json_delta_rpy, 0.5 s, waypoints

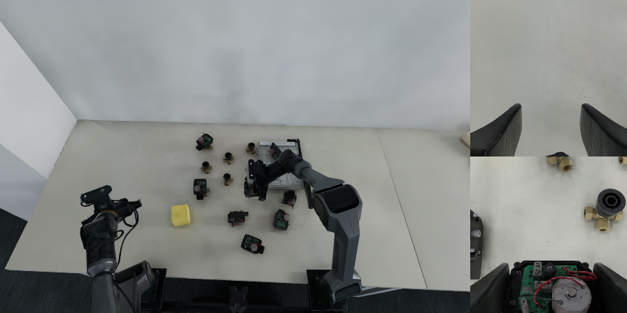R 344 -35 44, -6 59 -81, 100 3 -5, 64. L 197 386 171, 58 28 -77, 44 -90 0, 45. Camera -94 -2 937, 54 2 -84, 4 -100 0

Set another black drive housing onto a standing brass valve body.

{"right": {"position": {"x": 104.5, "y": -21.5, "z": 22.0}, "rotation": {"roll": 19.7, "pitch": 3.3, "yaw": -26.2}, "grip": 0.51}, "left": {"position": {"x": 0.1, "y": 0.1, "z": -0.1}, "rotation": {"roll": -0.1, "pitch": 0.0, "yaw": 0.0}}}
